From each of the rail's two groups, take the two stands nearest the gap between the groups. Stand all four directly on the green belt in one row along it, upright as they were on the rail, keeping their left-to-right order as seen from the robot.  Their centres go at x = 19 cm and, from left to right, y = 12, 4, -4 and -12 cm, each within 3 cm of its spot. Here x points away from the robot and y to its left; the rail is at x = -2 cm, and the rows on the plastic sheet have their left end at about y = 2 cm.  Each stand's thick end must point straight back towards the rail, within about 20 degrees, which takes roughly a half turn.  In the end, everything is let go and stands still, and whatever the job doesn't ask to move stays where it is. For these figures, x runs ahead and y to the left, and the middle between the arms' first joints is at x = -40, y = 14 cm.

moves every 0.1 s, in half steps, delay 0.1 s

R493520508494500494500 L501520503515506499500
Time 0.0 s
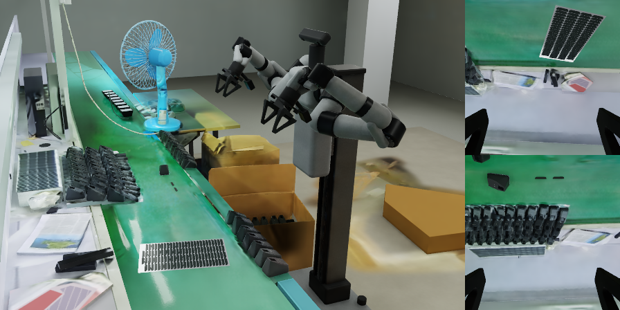C520 R487614748446581477536497407089e552614816 L528614631444581484534505406089e622614621

R486538516488498485500 L504540506531514496500
R479556524484498479492 L504550501537514496492
R474556525482498479492 L504550501537512498492
R472560524482498479491 L501550504537512498492
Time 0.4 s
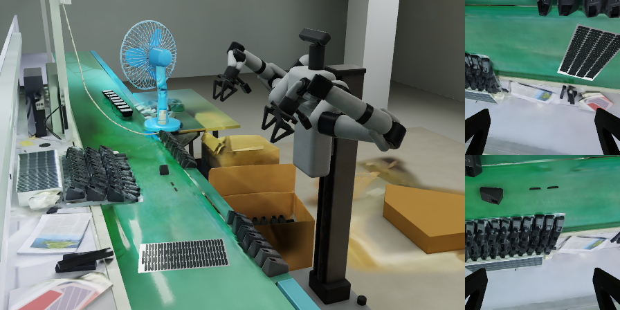C520 R484622750455584469536486408084e553616816 L528622633446584505525522406083e623616621

R470560523481500481500e489528496 L496550505539512499500e491536501
R482534515489500490500e489526494 L497526503523506502500e489532500
R477522511488498493500 L488516504519506507495
R468534512483498488500 L482530508528512506495
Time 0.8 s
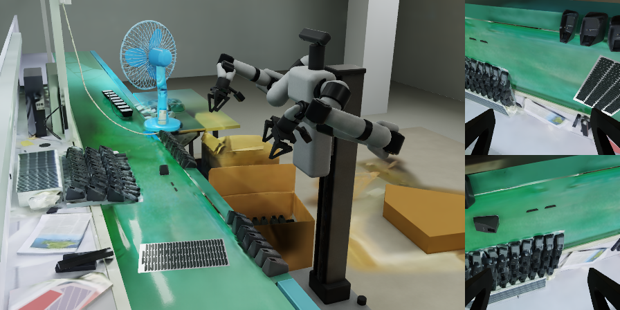C520 R479633754467586461533471410077e552620816 L527633633449581528521543412077e622622622

R477538511488500487500 L488532504523508502500
R479528505490498492491 L480524501520504503500
R470530502486496491491 L466534507524508504500
R469538508488498487500 L468540506522508504500
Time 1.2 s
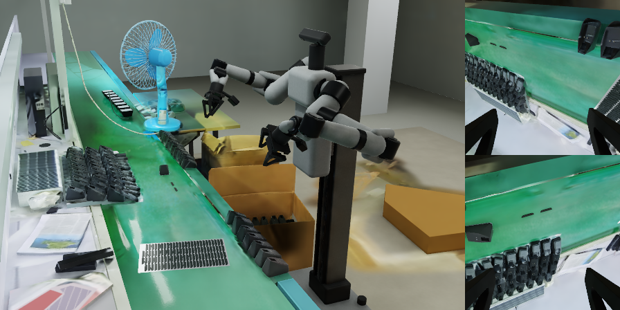C520 R474641756475585453530461413070e548622815 L523642635452576544516557419073e618626621

R470528502491498490500 L460524505514506507491
R463524495490496492500 L447522506508506507491
R462528493490496492500 L441530511509508505500
R476512496493498495500 L460508505506506506500e464506493
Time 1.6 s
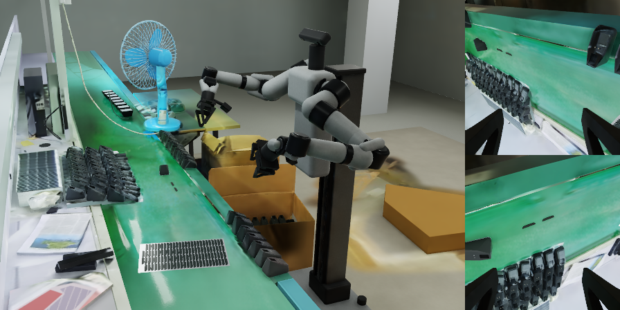C520 R467650756484584447527453416068e541622814 L515653637455571554512564424064e610632620

R472512494497496497492 L461510503498504499500e469480480
R462528493498496493492 L456532505490506488500
R460534492500496489495e453472489 L454538509490506486500
R461532501508500490495e455450494 L458530498483504483492
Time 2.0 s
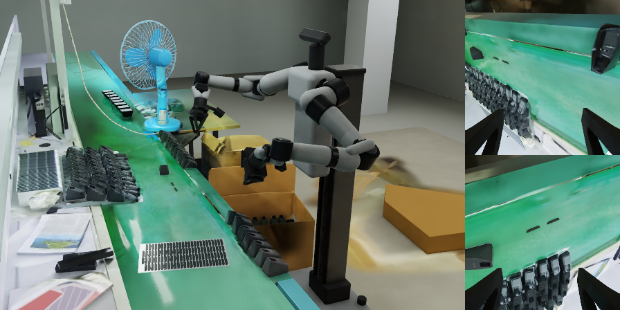C520 R461658755491584446525450417060e533620811 L508660640462574555512563423064e601630617

R455536513520504492495 L461532497476504479492
R460536522525506494493 L470530495473506475491
R468528518525508494500 L472524490472506477500e433428480
R473526522527508495500e469454487 L476518489470506477500e431436490
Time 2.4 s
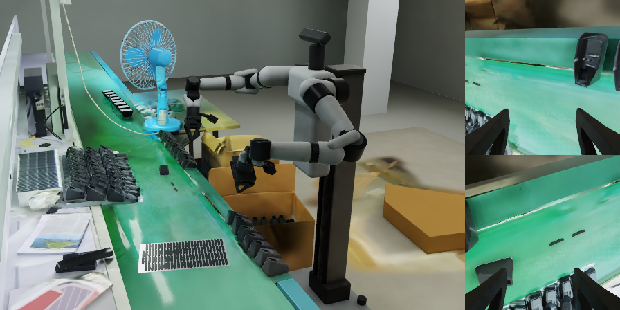C520 R456668758498591458519460410053e525612809 L503670641480587544519548414053e589620612

R476524525527506497500 L476512489470508478500
R479522529529506498500 L474510497473508480500
R481522523527506497500 L478512507477510481500
R489510507513502498500 L483500507486506491500
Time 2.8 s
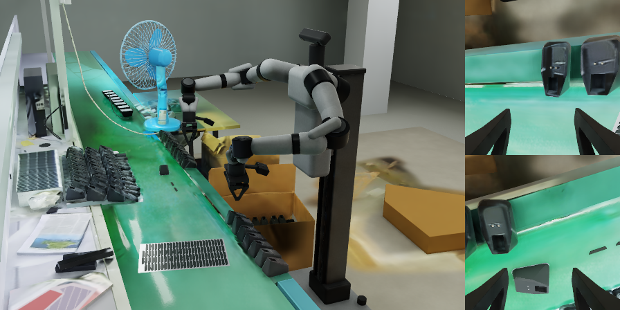C520 R452675765500598480513480403051e520606806 L502677638500597523521523405052e576611612

R492508504511502498500 L483498505488506491500
R494514511516504497500 L490508505486508486500
R494514506514504497500 L490510503485508488500
R496506499507502498500 L487498512493506495500
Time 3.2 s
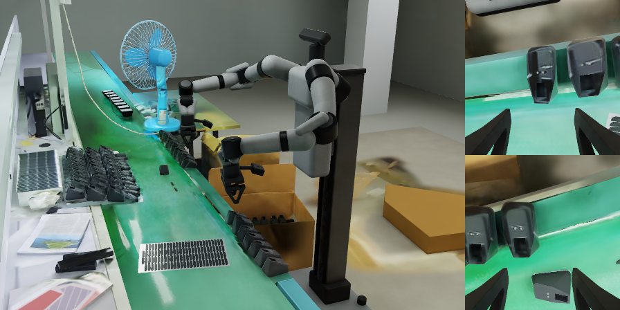C520 R451679769502600492510492401051e517605804 L501680638511599511519509402052e568608614

R494504498504500499500 L489496507495504496500
R496506501507500498500 L495502502494504494500
R499510502508500496500e489488490 L495504502492504493500
R500508500507500498500e491486490 L493500508494506494500e470478513
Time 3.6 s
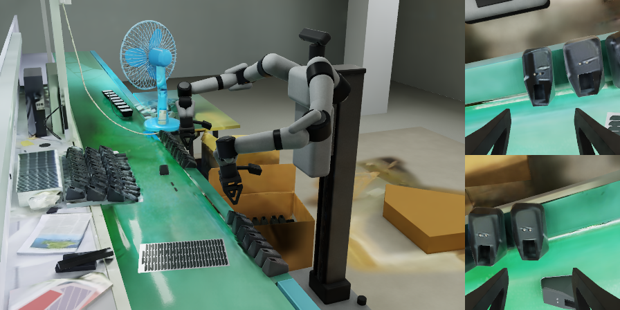C520 R451681770504600498509498400051e515605802 L501682638516599505516502401052e563606616

R491500501506502500500 L491500507493506495500e469474514
R492502504508502501500 L487496506492506497500
R497504501 L489496507
R499504496 L494496506
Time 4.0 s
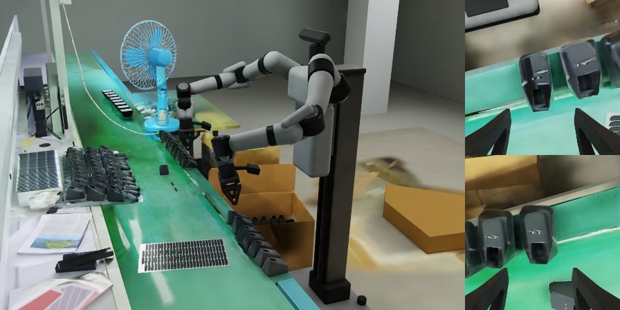C520 R451681772505600504508504400051e514603801 L501683638521598499512497401052e559603618

R500502494 L497498503
R500502494 L497498503
R500502494 L497498503
R500502494 L497496501
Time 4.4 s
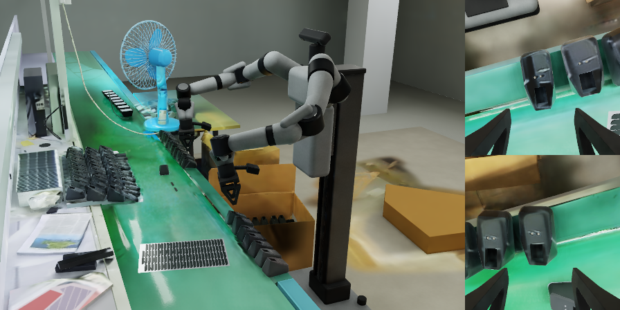C520 R451682771505600504508503400051e514604800 L501683639521598499511497401052e558603619

L497498503
L496498501
hold
hold
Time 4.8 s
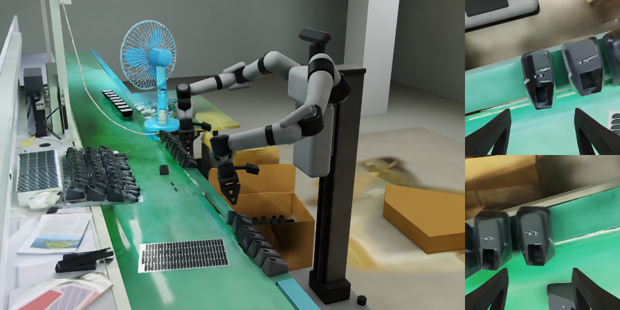C520 R451682771505600503508503400051e514604800 L500683639521598499512497401052e558603619

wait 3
R490516503499500496500 L497512501496490488500
R481532506501500492500 L495522502494482476500
R485546501501500492500 L490530509494480475500
R493552491498498493500 L486532514498482476500
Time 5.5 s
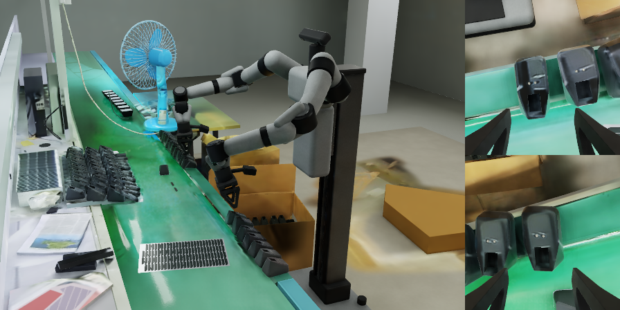C520 R449687773509599505507504400051e511608796 L501686638532595498519491402052e552603623

R502546490 L500542513499490485500e453508543
R513546492 L509548516e479512522
R520542497 L508540513
R517534495e504508501 L508534507
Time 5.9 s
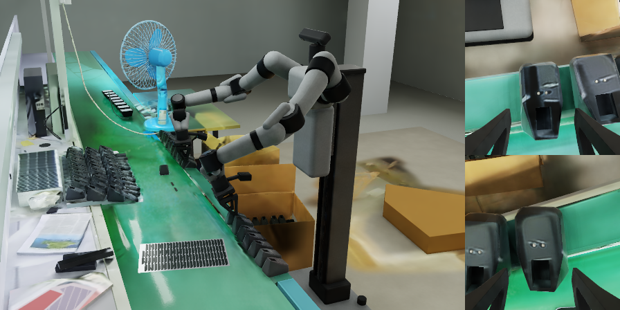C520 R448695773510599505507505400051e509616791 L501694639540592498524487404052e544605630

R508520495e499494502 L510530508
R503510499 L512526509
R494500504499502502460 L504514508503498499460
R494498504499500502460 L502506507502498501460
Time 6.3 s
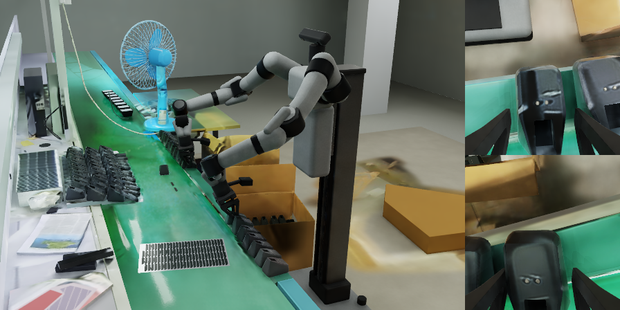C520 R451701771512599504508503400046e510617791 L502698639540591498524487404047e545608630

R498498499499500502460 L500504506502498501460
R500498500500500500460 L500504506502498501460
R498498499500500500460 L502504505503498499460
R498486499 L500492506502498501490
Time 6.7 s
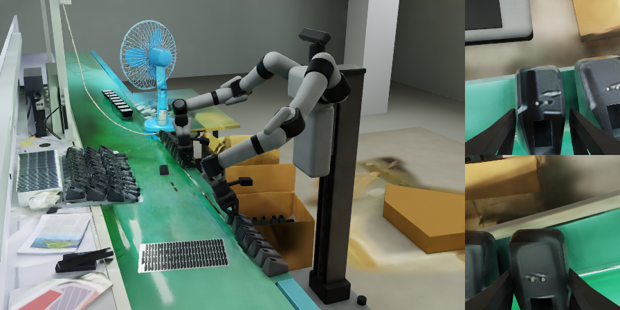C520 R450700772511599505508504400041e510617791 L502698639540592498524487404043e545608630

R496474499499502502490 L496478505
R491458497501506504490 L492464505501494509490
R485448501502512507490 L483450500496492518490
R482440498500518511490 L482450496492488523490
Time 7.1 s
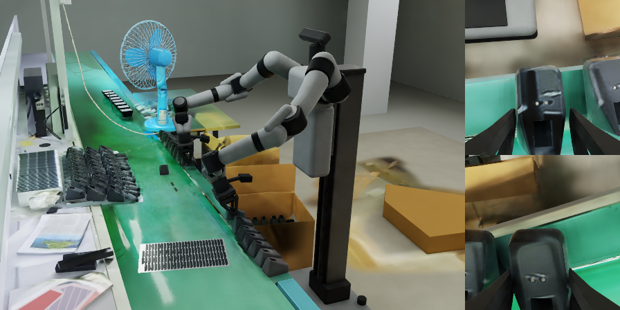C520 R450696771511599503505503400041e510613793 L500694642537593499527488404043e547605628

R482438498502522513490 L486456493491484524490
R490460505503514510490 L493476495495492513490
R495482509502504505490 L501490492
R500498506 L503500492
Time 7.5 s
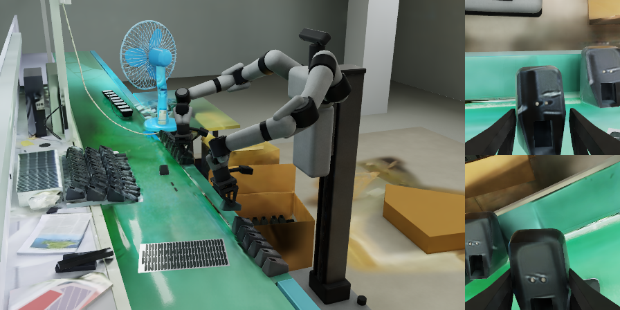C520 R447687770504600503494503400041e512604798 L498687642525597498536488407043e554598622

hold
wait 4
R495498492500512500490 L486500510501484504490
R487496483497524501490 L474502520500468506490
R486494480499530502490 L468502529502460505490
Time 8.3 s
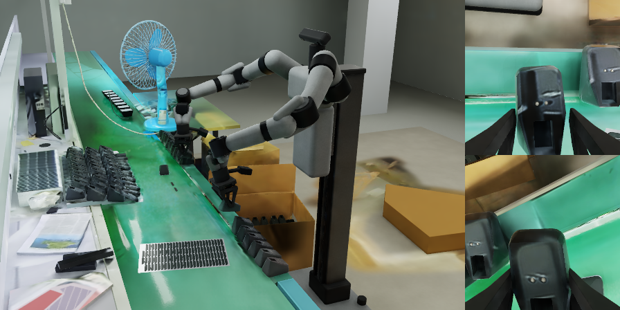C520 R447687769505600502488503401041e513604798 L496688642524597498542488410043e554598622

R481488481499530502490 L469504527501460504490
R481486481499528502490 L470504525499462504490
R483490481499528502490 L472504530501464503490
R487492478499528502490 L470504530501462503490e503522499
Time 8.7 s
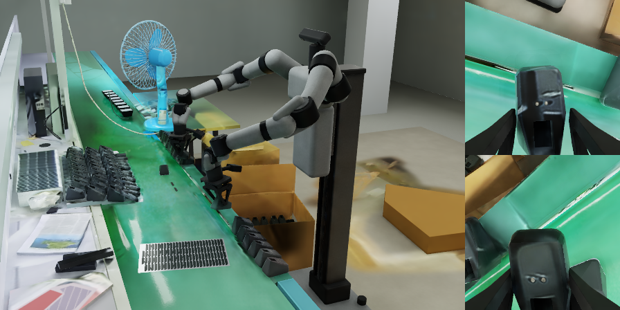C520 R444686765504600501466502406041e513603799 L489688646519598504567490427043e554598622

R484490479501528503490 L471506532501462503490e503524499
R484490479499528502490 L474508537503462503490
R484490479499530502490e503510503 L472508530501460503490
R486492480499530502490e503512503 L468506535503462503490
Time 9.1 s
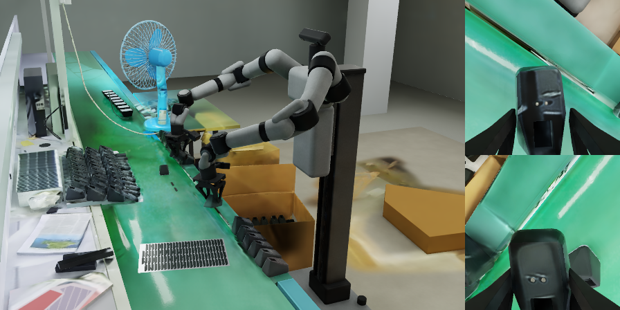C520 R441685761502600500447501415041e513602799 L482688650515599507586491449043e554601622

R488496479497528501490 L469506540503462503490
R490500481500528500490 L469504540504462501490
R489500477500528500490 L467504537504462501490
R491500471498528499490 L467506537504462501490e484534515
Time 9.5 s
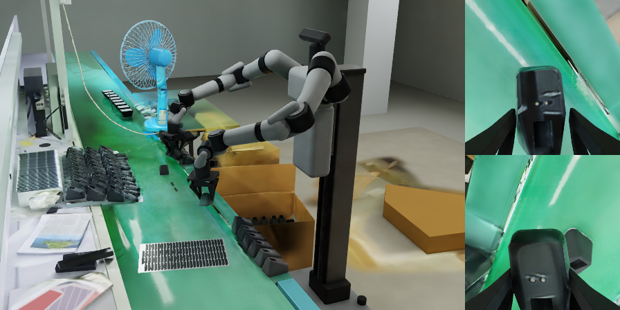C520 R437683758499600500429500429041e513604799 L476689656511599510597492475043e551603625

R492498469498528499490 L464504536506462502490e485536518
R489498473498528499490 L467504537506462502490
R487496470498528499490 L470504536504462499490
R486494469498528499490 L466502535506462502490
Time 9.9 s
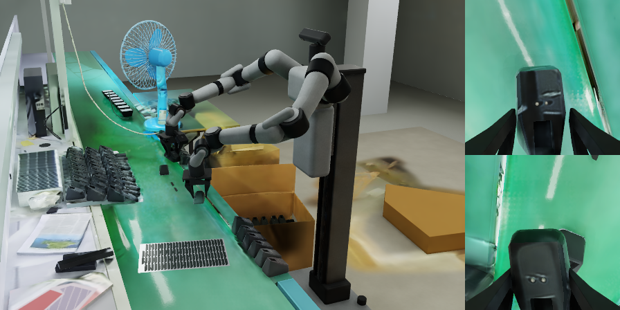C520 R435684755500600500416500446041e512606797 L469689662507599514600493503043e547608628

R488494468497526501490 L464500534508462503490
R488496468497528501490 L467504533508460503490
R488498468498528499490 L467504533508460503490
R487498470498528499490 L466504535508462501490
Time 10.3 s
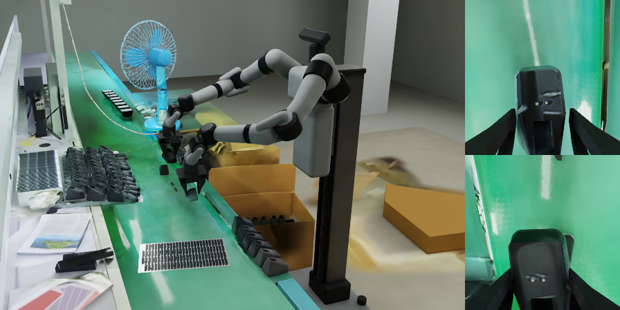C520 R432684750499600500406499466041e510608793 L462688667500598518595495531043e542612634

R485498471496528499490 L466504535508462501490
R484498479498528499490 L466504535508462503490
R485500477498528499490 L468504535508462503490
R484496475498528499490 L471504534508460503490
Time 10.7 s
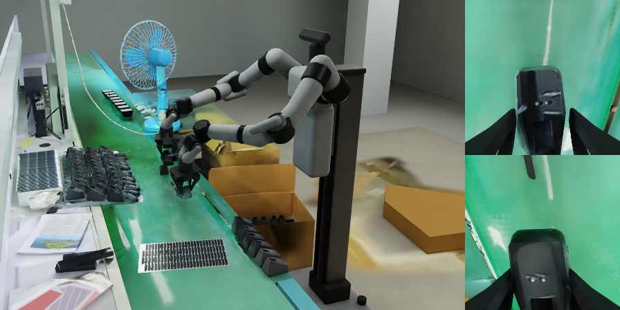C520 R430684745500600498401500486041e507612788 L454688672492597521583495556043e538617641

R484498475498528499490 L471504534509460503490e485542548
R484498475498528499490 L471506534509462503490
R485498476496530499490 L471510532508462503490
R484496475496530501490 L470508532508462503490
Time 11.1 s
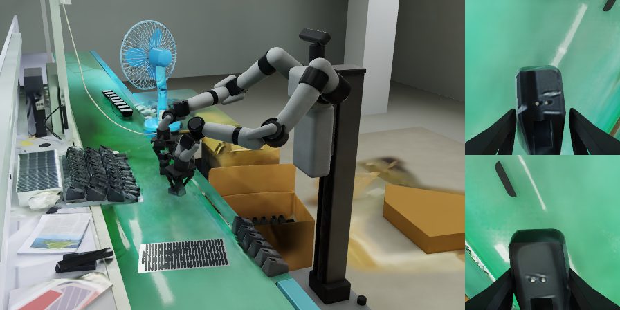C520 R428685742501600498400501508041e504614782 L447688677483596523564493577043e534624650

R481494476496528501490 L469504533507462505490
R481496476496528501490 L471504534507462505490
R481496476497530501490 L473508533507462505490
R482496474497530501490 L474510531505462504490
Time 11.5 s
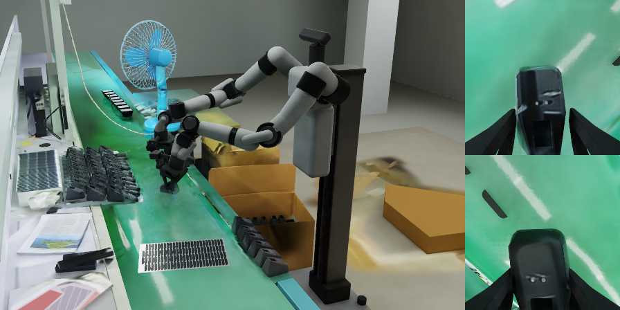C520 R426686738501600495404502529041e502616775 L440688682472594520540492591043e531630663

R482494472495528502490 L476512532505462504490
R481494476495528502490 L477512534506462506490
R480496478497528503490 L477514534506464506490
R483498477497528503490 L480524527504464506490
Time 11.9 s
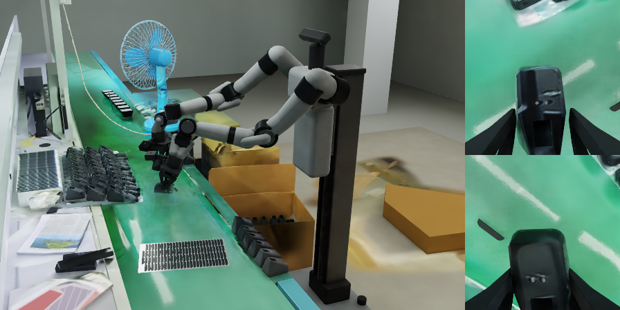C520 R423686735500600493413503549041e500618767 L434689685463592513513491599043e530632678

R484498473495528502490 L484528520504464506490
R487496483497516501490 L494518517503478503490
R490496486497512501490 L500520513502488501490e499498502
R490496488497514501490 L497522501499488502490e498498493
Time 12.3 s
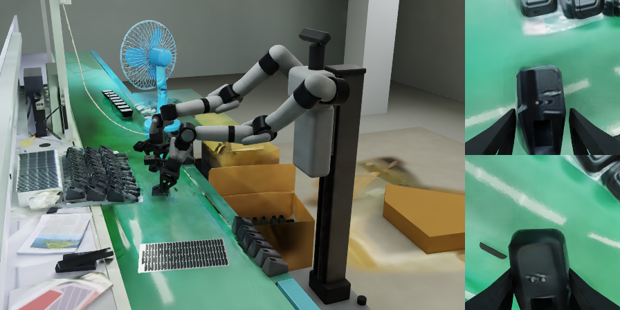C520 R421686732498600491422504562041e498618759 L431693688458590507493489599043e529632687

R491496490499514502490 L499522497499490502490
R494496487499510502490 L499516491497490501490
R493496489499508502490 L500514500500492500490
R491498490499512502490 L501514504
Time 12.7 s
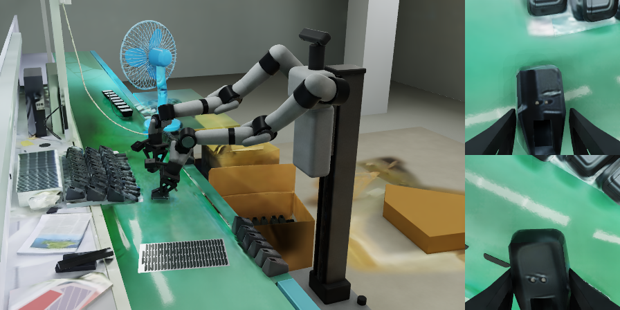C520 R419686730497600491428504569041e498618755 L431697688456590503487490599043e529631687

R489498490497516501490 L499510502
R489498483497518501490 L501510498
R493496485499512502490 L501510496
R497496484 L501510496498498499517
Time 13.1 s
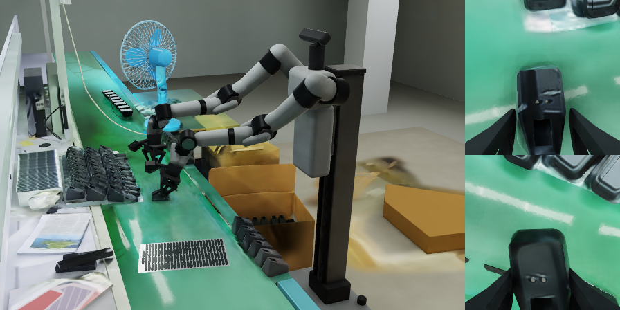C520 R418687730495599491436504577041e497617749 L431699689456590504486489598043e528631687

R498496493 L501508496498498499517
R497496497 L503506497498498499515
R498496499 L504504495
R498496499 L505506498
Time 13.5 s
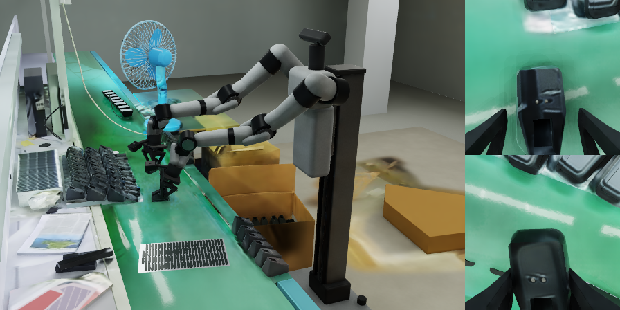C520 R418687728495599490436504577041e497616748 L430699689456590503485489598058e528630687

L501502496
Le501502492
hold
hold
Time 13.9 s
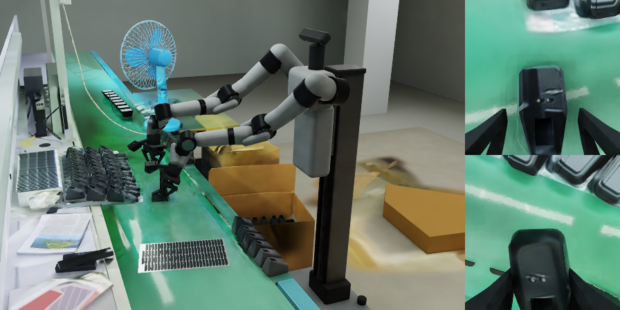C520 R417686728495599490437504577041e497616748 L431699689456590503484489598058e528630687

hold
hold
hold
hold
hold
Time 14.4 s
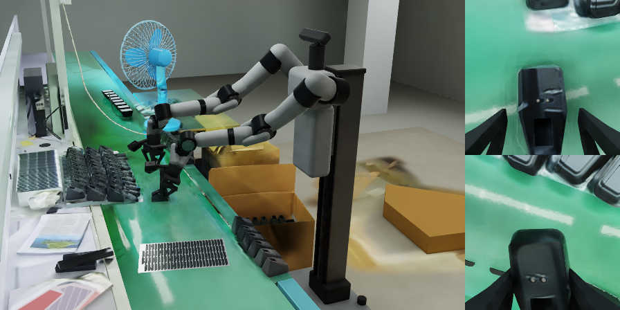C520 R417686728495599490437504577041e497616748 L431700688456590503484489598058e528630687

hold
hold
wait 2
L508480501500504500500
L515458501500508500500
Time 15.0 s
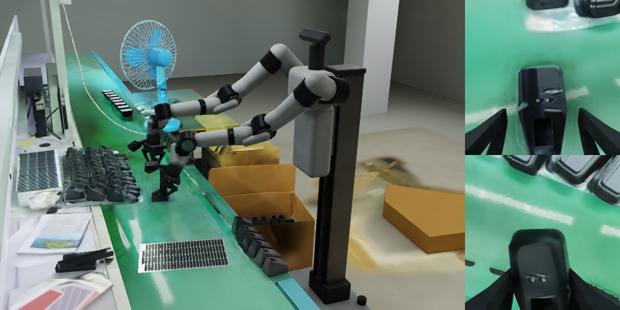C520 R417686728495599490437504577041e497616748 L431698688456590502485490598058e528631686

L518452498502518501500
L521460501504532499500
R507506479497510501490 L528480482501536496500
R513510458497520503490 L526486469497536497500
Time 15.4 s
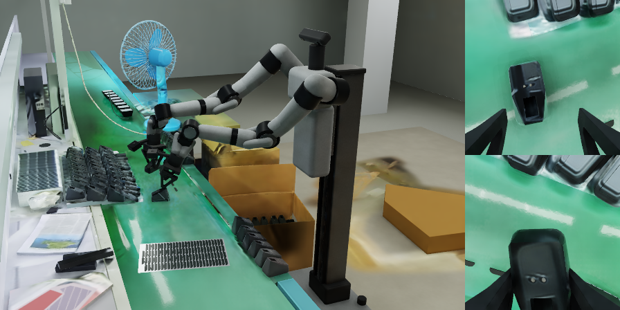C520 R417686728494599491438504578041e497617746 L433688690456589512503489599058e532636682

R521516431497524503490 L524486464497538497500
R529526419495526502490 L528490463497538497500
R530530422495526502490 L531494456495536496500
R528532427494524504490 L535498457495538496500
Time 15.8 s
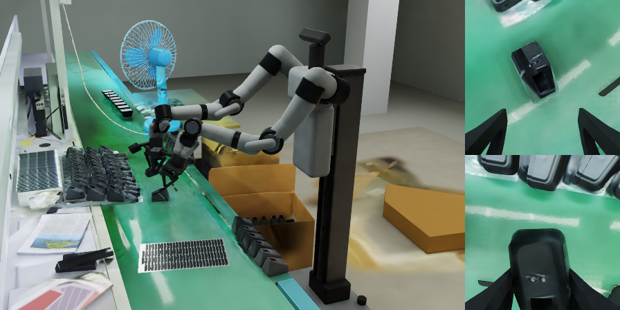C520 R420688718488599492454502589041e500621737 L439686685463590522531490595058e535635664

R521538442494516504490 L533498457495538496500
R514544454494510504490 L531496456494538498500
R502542475496504505490 L533496457494538498500
R503540486 L534496459497538497500e518446432
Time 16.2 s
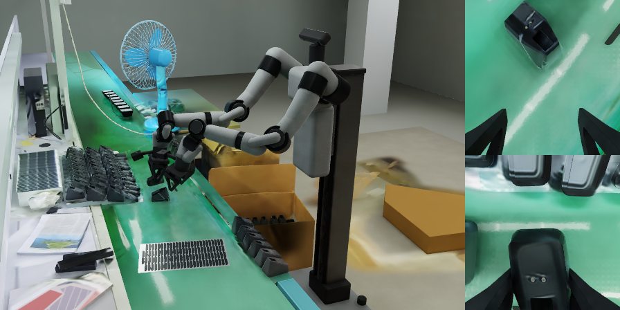C520 R423694709483598491465503594041e504625727 L446687678473592528556491582058e538628648

R501530492 L534494459497538497500e517446440
R501520492 L533492457494538498500
R493502489497498503515 L536496458492538497500
R497500490497498503515 L537496462494538498500
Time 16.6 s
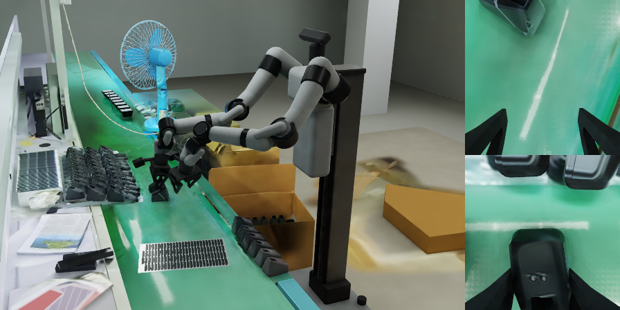C520 R424700710484598492466502594041e504624726 L454687672484593533577491563058e542619636

R499502491497498501513 L534494464494538498500
R503504492e501494492 L536494460492538497500
R506486494499496497500 L537494462493538495500
R503460492498492499500 L537494462495538496500
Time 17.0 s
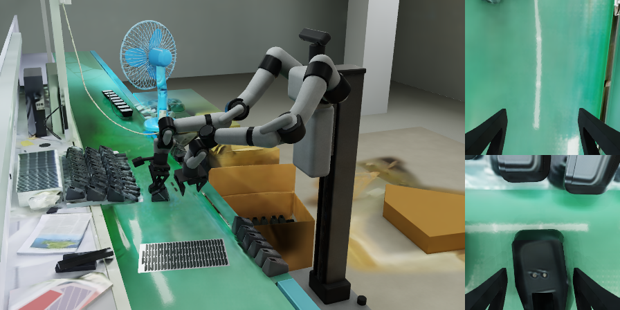C520 R423699709483598491465503594053e504624726 L462687665495594533591492540058e546612630

R500448500502480494500 L537496462494540498500
R491452512503470492500 L541498462492540497500
R487462529506466494500 L543498464492538497500
R489470536506466496500 L538496465492538497500
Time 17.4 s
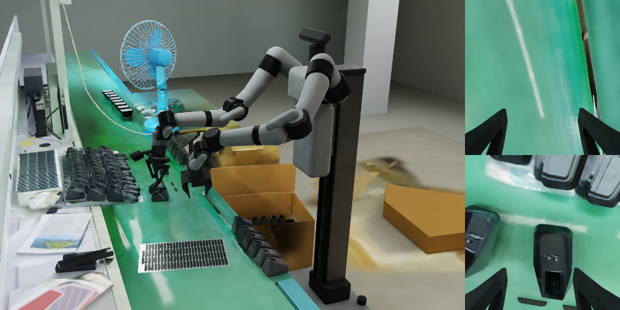C520 R423689706488599488448504585053e503624731 L469686658505595529599491512058e550608625

R496486541504464495500 L539496463492540497500
R494490545503464497500 L539496463492540497500e523494485
R497492550503464499500 L540498461492538497500e523496485
R498490548502462501500 L539498463494538498500
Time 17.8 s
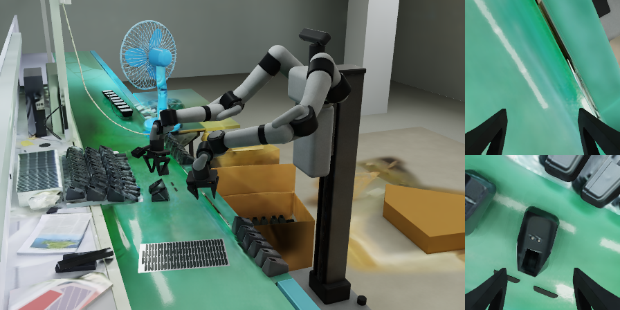C520 R423686712495599489427504568053e500622744 L477685651513597522598491484058e554604622

R501494549502460501500 L542502466495538496500
R505500551503462499500 L541502464492538497500
R508506554503462499500 L540502459492538497500
R509506552503462499500 L542502460492538497500
